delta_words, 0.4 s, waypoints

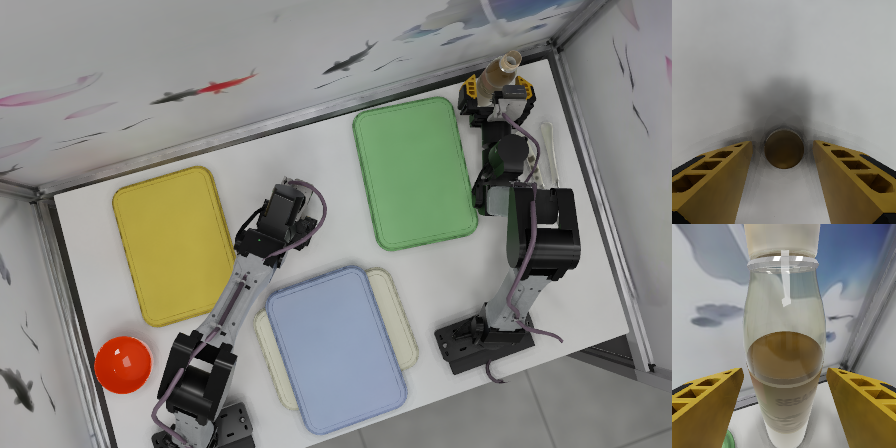R 319 1105 367, 2 7 100, 100 0 -2, 83. L -94 1199 105, 13 93 33, 93 0 -37, 59. Camera 1212, 0 100 7, 100 0 0

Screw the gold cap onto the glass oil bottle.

R down 3 away 8 tipaway 1 close 40 L left 4 down 16 near 10 tipnear 3 tipleft 1 close 41
